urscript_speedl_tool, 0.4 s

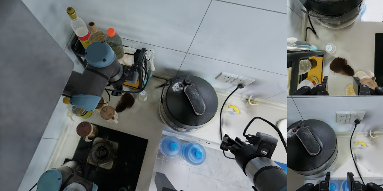R 325 593 21, 13 88 46, 96 0 -28, 35. L -96 676 266, 8 99 8, -22 10 -97, 51. Camera 1020, 0 95 31, 100 0 0

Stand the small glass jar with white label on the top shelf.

speedl(in_tool([0.000, 0.000, 0.000, 0.00, 0.00, 0.00]), a=5) # right
rq_move(151) # right
speedl(in_tool([0.050, -0.033, 0.150, 0.22, 0.12, -0.86]), a=5) # left
rq_move(108) # left
